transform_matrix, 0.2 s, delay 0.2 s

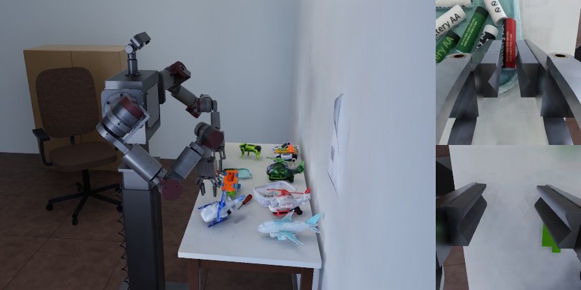R 304 -143 50, 4 31 -95, 99 -14 -1, 42. L 310 184 27, 11 -54 -83, -98 -20 0, 12. Camera 515 -1774 879, -10 93 -34, 99 11 0
right matrix: 0.138 0.990 0.040 0.304 0.941 -0.144 0.308 -0.143 0.310 -0.005 -0.951 0.050; gripper: 0.042
left matrix: 0.170 -0.979 0.114 0.310 -0.816 -0.205 -0.541 0.184 0.552 -0.001 -0.834 0.027; gripper: 0.012

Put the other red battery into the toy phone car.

right matrix: 0.141 0.989 0.042 0.306 0.941 -0.147 0.305 -0.145 0.308 -0.004 -0.951 0.050; gripper: 0.043
left matrix: 0.169 -0.979 0.111 0.310 -0.818 -0.202 -0.539 0.183 0.550 0.000 -0.835 0.046; gripper: 0.000
